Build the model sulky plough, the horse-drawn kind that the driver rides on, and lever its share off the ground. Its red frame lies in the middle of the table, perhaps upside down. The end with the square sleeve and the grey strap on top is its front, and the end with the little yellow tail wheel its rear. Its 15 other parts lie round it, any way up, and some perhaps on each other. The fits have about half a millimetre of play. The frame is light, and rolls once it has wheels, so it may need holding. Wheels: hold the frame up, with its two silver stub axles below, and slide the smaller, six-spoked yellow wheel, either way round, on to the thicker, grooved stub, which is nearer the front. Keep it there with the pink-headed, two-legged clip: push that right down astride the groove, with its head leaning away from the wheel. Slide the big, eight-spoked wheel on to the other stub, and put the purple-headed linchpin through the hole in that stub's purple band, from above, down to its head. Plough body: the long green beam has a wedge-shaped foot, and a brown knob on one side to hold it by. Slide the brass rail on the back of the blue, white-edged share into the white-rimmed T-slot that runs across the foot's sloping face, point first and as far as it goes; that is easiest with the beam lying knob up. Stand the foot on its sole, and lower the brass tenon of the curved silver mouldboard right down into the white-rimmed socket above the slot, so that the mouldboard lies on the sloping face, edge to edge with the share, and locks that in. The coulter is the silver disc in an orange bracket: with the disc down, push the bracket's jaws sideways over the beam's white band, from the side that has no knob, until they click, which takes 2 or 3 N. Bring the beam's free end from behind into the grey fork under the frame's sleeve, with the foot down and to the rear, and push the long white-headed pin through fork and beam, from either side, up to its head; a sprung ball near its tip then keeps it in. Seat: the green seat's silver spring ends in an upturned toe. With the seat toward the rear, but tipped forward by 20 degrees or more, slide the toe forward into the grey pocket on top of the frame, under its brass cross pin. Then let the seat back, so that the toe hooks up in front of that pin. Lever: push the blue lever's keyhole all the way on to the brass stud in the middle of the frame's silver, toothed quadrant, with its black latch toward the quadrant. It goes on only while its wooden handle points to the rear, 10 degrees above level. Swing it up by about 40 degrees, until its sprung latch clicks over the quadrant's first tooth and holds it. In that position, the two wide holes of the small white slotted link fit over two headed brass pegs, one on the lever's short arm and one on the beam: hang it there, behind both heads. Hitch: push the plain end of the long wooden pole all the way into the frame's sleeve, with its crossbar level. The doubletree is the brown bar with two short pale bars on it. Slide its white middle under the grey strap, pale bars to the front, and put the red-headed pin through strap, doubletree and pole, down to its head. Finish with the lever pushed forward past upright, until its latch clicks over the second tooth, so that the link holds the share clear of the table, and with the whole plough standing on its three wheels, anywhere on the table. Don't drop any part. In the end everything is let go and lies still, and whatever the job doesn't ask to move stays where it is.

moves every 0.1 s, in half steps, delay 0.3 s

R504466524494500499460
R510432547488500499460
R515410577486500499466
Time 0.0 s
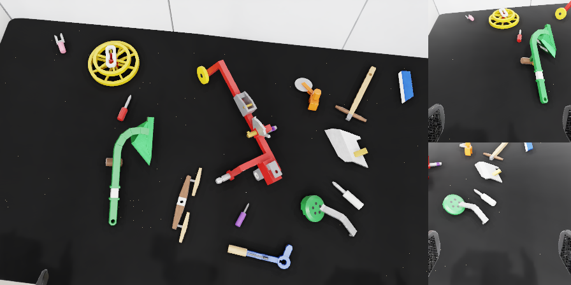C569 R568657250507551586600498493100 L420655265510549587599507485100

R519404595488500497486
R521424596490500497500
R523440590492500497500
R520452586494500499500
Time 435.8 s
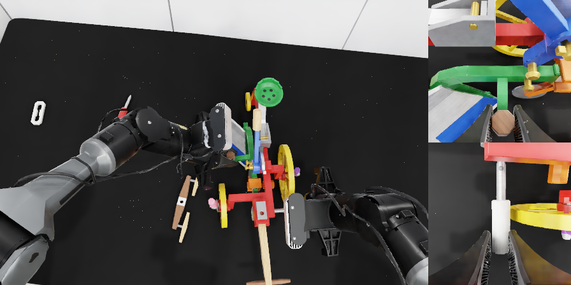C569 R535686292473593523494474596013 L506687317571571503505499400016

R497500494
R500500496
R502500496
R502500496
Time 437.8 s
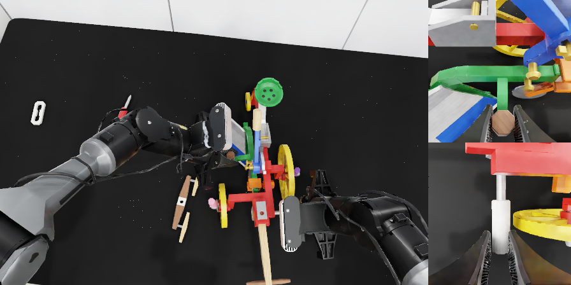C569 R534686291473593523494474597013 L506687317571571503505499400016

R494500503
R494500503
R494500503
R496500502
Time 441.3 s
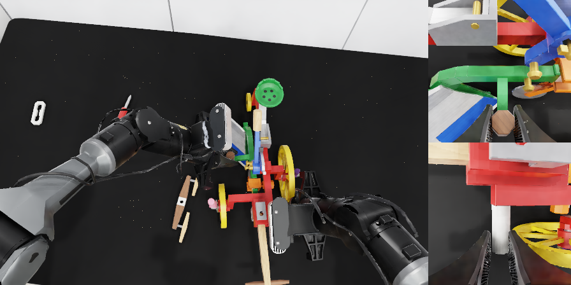C569 R529686291473593524494474596013 L506687317571571503504500400016

R486500499
R486500499
R486500499
R492500499
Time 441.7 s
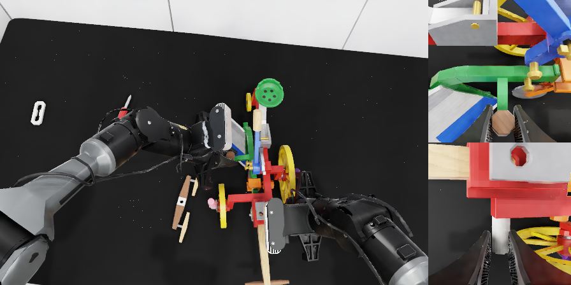C569 R527686290473593524494474596013 L506687317571571503504500400016

hold
hold
hold
R498500500500500500514 L500500498500500500514
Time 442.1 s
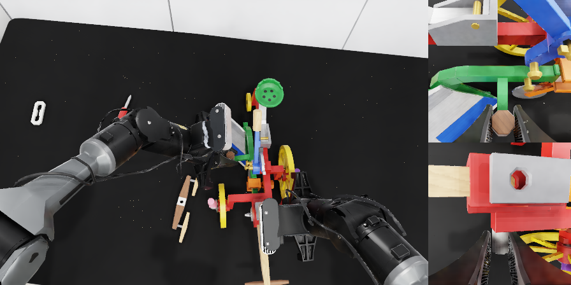C569 R525686290473593524494474596013 L506687317571571503505500400016

R498500500500500500506 L500500498500500500510
L500500498500500500507
L498510498
R504498502 L498514498
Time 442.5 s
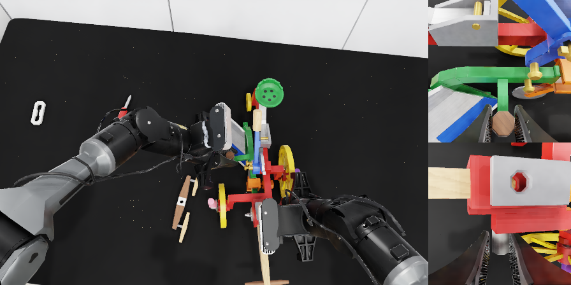C569 R525686290473593524494474596018 L506686317571570503506499400022

L498512498
L498512498
L498512498
L498510498
R504490498 L488498497
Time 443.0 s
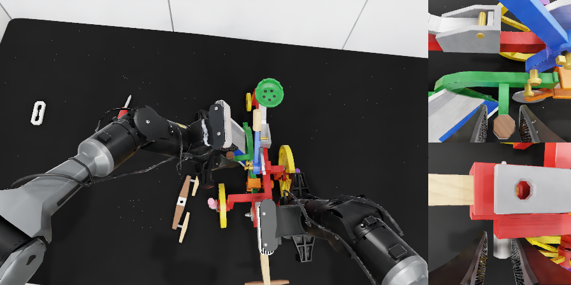C569 R525687290473593523494474596019 L506685317572570504506499400026

R508480495 L478486496
R513462491 L462468498
R519446484 L449452495
R517458486 L459462494
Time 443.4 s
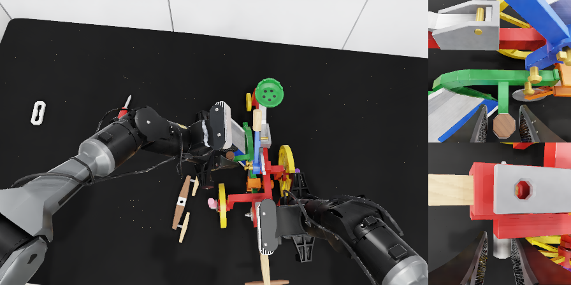C569 R525686290473593523494474596019 L506686317571570503506499400026

R511478489 L475480490
R507492493 L487496491
R506496495 L493500489
R506496495 L493500491
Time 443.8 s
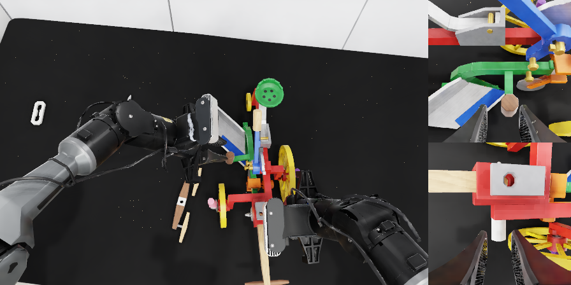C569 R526680289472593524495473596019 L500679319571570506506502400026

R506496495 L493500491
R504496496 L493500493
R502498498 L496498496
hold
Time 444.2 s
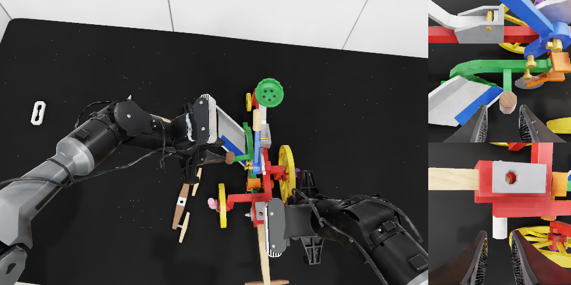C569 R526679289472593524494474596019 L500679318571570505505501400026

hold
hold
hold
L478506518498488502522
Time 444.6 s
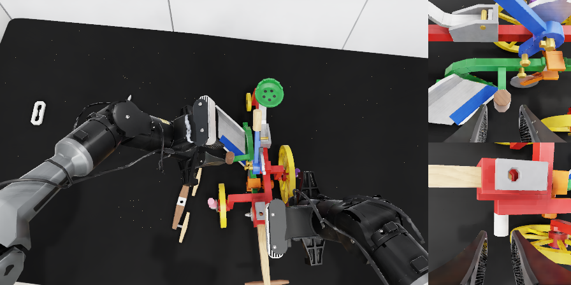C569 R527679288473593524494474596019 L499679317571570504505500400026

L453512537495476507522
L444514543495472509511
L436516548495470509500
L432516551497468510500
L438514548497470508500
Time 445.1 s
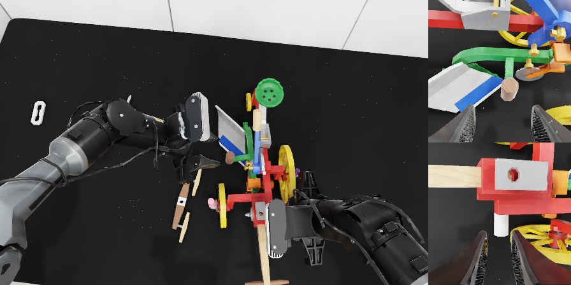C569 R527679288473593524494474596019 L495680319569572506511497401046

L434514548499468508500
L428514547499466508500
L434512542499468508500
L430512543499466508500
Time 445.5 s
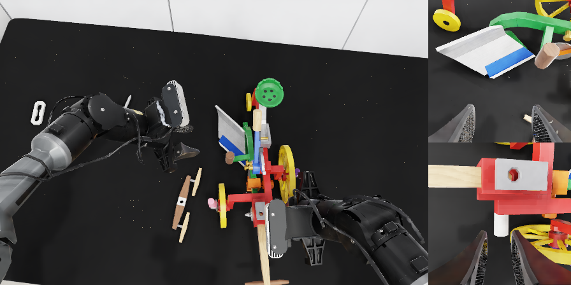C569 R527679288473593524494474596019 L486682325565575512525494403047

L426512543499466508500
L431510539499468506500
L427510537499468506500
L421510538499466506500
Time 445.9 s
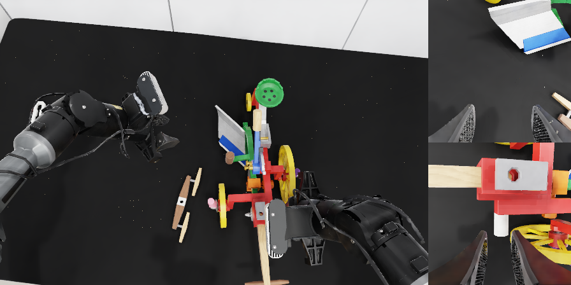C569 R527679288473593524494474596019 L473685331557579522544493410047

L427508535501468506500
L425508533501468508500
L421508532501466508500
L426506527501468506500
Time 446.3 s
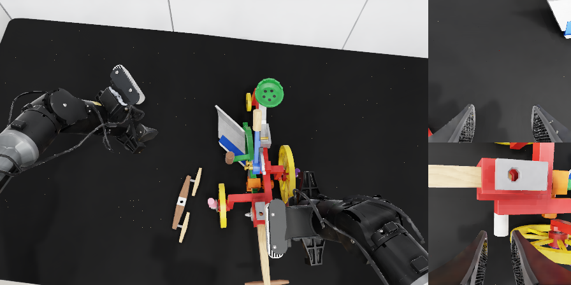C569 R527679288473593524494474596019 L461687336550582529559492420047

L420506526501466506500
L416506524503466506500
L424504523503468506500
L420504522503468506500
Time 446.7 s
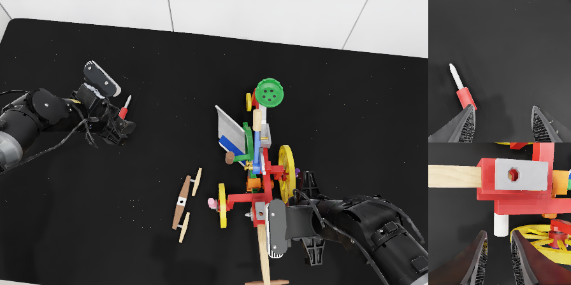C569 R527679288473593524494474596019 L449688340541584535573493432047

L415502518503466506500
L421502515503468506500
L419502514505468506500
L415502512505466506500
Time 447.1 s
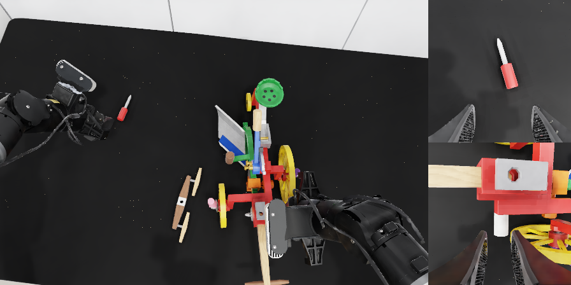C569 R527679288473593524494474596019 L436689342532586540584494446047

L421500511505468506500
L419498510505468506500
L420498507505468506500
L424498505504470504500
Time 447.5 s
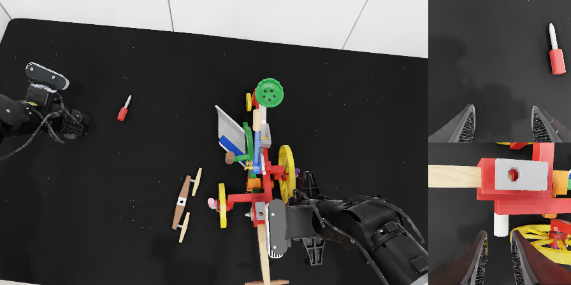C569 R527679288473593524494474596019 L423690342522587544592495462047

L446498505504480504500
L456496504506484503500
L460496506506484503500
L460496506506484503500
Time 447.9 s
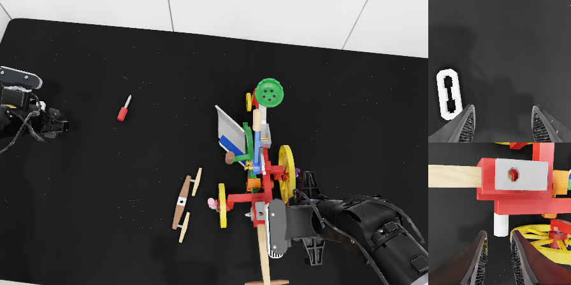C569 R527679288473593524494474596019 L411691342513587547598497478047

L462496506506486503500
L468496505504488504500
L472494507504490504500
L476494506504492504500
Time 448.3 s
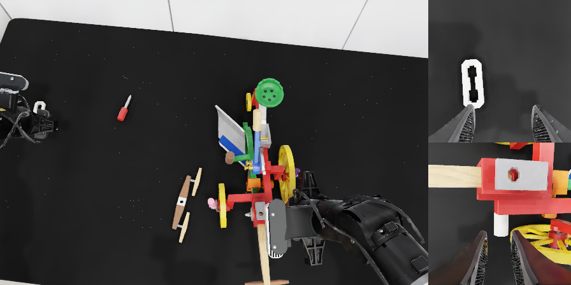C569 R527679288473593524494474596019 L405691341509587548599497487047

L477494508506492503500
L477494508506492503500
L481494508506494503500
L487496507506496503500
